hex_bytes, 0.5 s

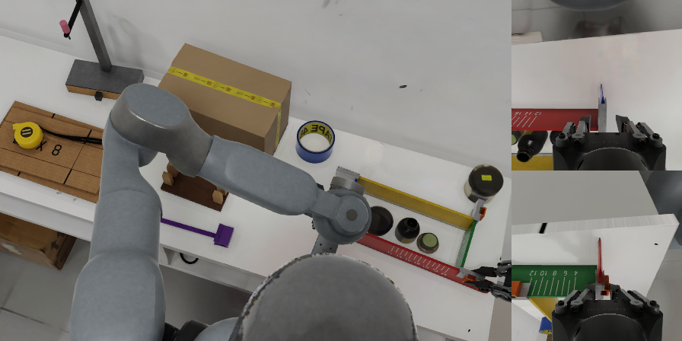R 446 1243 369, -65 71 28, -40 0 -92, 21. L 168 1231 465, 11 96 24, -92 0 40, 40. Camera 1300, 0 90 44, 100 0 0

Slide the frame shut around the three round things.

800800800800800800FFF8047FD8878008008009A3
